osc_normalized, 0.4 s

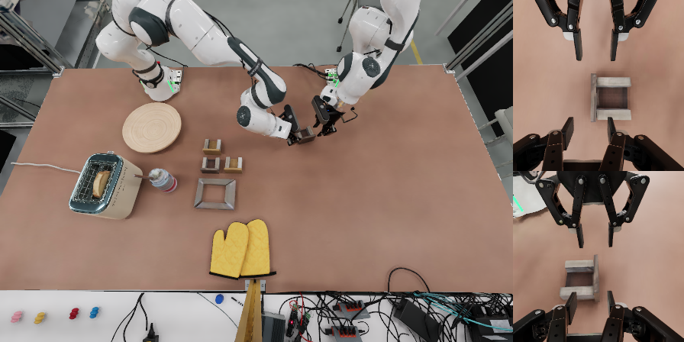R 332 209 89, -19 67 -72, 96 26 0, 44. L 310 310 97, 7 -25 -97, -96 -26 0, 48. Camera 828 28 931, -35 -1 -94, 0 100 -1

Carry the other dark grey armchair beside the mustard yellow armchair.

[-0.001, -0.002, 0.004, -0.003, -0.003, 0.001, 0.01, 0.011, -0.004, 0.003, -0.001, -0.004, 0.000, -0.08]
